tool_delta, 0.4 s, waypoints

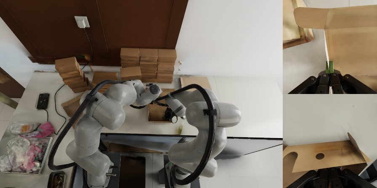R 215 1218 487, -45 89 -7, -1 -9 -100, 0. L 85 1163 612, -5 96 26, 100 5 0, 3. Camera 1235, 2 86 51, 100 -2 0

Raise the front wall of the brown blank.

R508496506501502501499 L486500490499522499497
